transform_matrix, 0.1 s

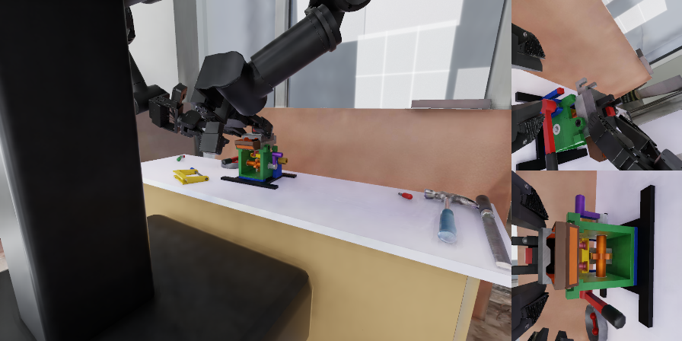R 289 -9 137, 86 6 -50, -7 100 -1, 65. L 318 127 121, 46 -83 -32, -84 -30 -45, 41. Camera -368 -459 231, 80 55 -25, 57 -82 0
right matrix: -0.501 -0.073 0.863 0.289 -0.049 0.997 0.056 -0.009 -0.864 -0.014 -0.503 0.137; gripper: 0.065
left matrix: -0.273 -0.844 0.463 0.318 -0.480 -0.297 -0.825 0.127 0.834 -0.447 -0.324 0.121; gripper: 0.041

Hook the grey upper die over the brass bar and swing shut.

right matrix: -0.454 -0.071 0.888 0.287 -0.044 0.997 0.057 -0.010 -0.890 -0.014 -0.456 0.130; gripper: 0.063
left matrix: -0.274 -0.843 0.463 0.317 -0.480 -0.297 -0.825 0.127 0.833 -0.448 -0.323 0.121
